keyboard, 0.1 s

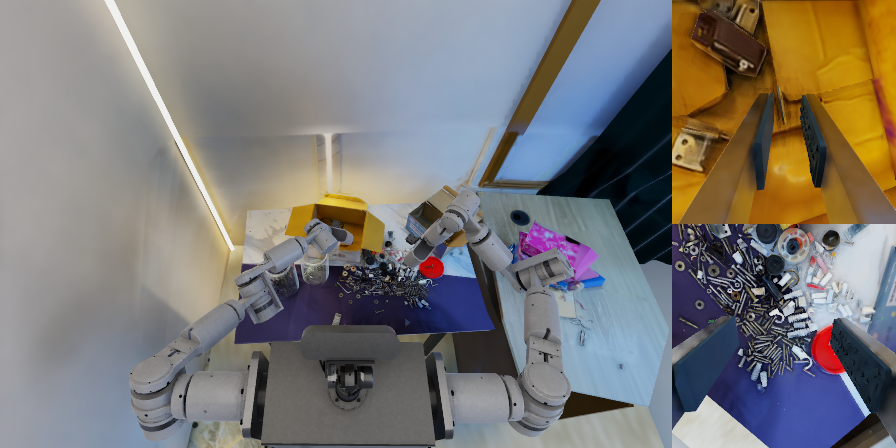R 258 1080 581, -14 97 20, 65 -7 76, 60. L 15 1233 743, 29 88 38, 93 -16 -34, 17. Camera 1275, 0 83 55, 100 0 0

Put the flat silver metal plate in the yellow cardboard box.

L> d1 r9 s3 x1
